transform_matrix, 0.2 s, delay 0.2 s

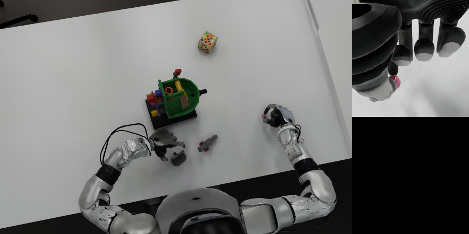R 289 -331 28, 24 42 -88, -87 49 0, 12, tips -6 -85 130, -8 -110 130, 2 -77 89, 16 -82 84, 33 -86 75. L 209 36 51, -44 -22 -87, 46 -89 -1, 66, tips -11 59 137, -12 139 132, 3 80 84, 18 83 80, 32 84 73. Camera 136 38 864, 24 -4 -97, -17 -99 0
right matrix: -0.433 -0.870 0.235 0.289 -0.761 0.492 0.422 -0.331 -0.483 0.004 -0.875 0.028; gripper: 0.012; thumb: -0.006 -0.085 0.130; index: -0.008 -0.110 0.130; middle: 0.002 -0.077 0.089; ring: 0.016 -0.082 0.084; little: 0.033 -0.086 0.075
left matrix: 0.771 0.458 -0.443 0.209 0.402 -0.889 -0.218 0.036 -0.494 -0.010 -0.869 0.051; gripper: 0.066; thumb: -0.011 0.059 0.137; index: -0.012 0.139 0.132; middle: 0.003 0.080 0.084; ring: 0.018 0.083 0.080; little: 0.032 0.084 0.073

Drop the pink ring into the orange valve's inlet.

right matrix: -0.435 -0.866 0.246 0.291 -0.748 0.499 0.437 -0.329 -0.501 0.005 -0.865 0.056; gripper: 0.000
left matrix: 0.771 0.458 -0.442 0.209 0.403 -0.889 -0.217 0.036 -0.492 -0.011 -0.870 0.051; gripper: 0.071
